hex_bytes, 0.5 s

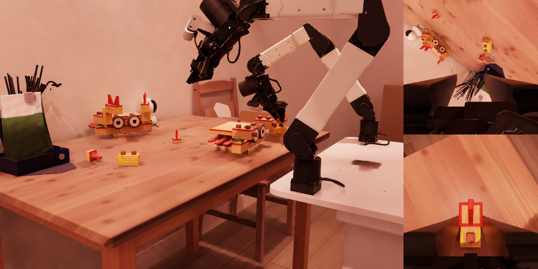R 313 269 1551, 46 86 21, 42 0 -91, 31. L -23 61 1019, -55 64 53, -20 52 -83, 45. Camera 334, 0 21 98, 100 0 0

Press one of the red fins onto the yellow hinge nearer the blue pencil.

7D77FA83F800800800C938008008008008008007A1
